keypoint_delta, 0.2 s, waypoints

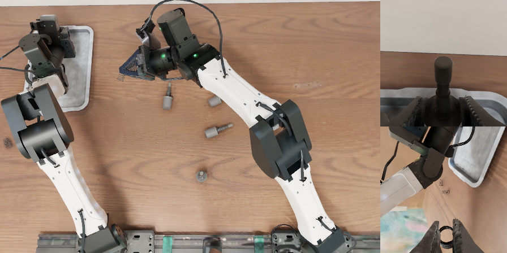R -181 714 393, -92 38 -4, 36 90 25, 14. L -419 826 594, -5 32 95, 100 1 5, 26. Camera 888, -2 95 32, 100 2 0

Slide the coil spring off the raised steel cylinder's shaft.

R498492500506513503496488497 L501506497476503497527504500
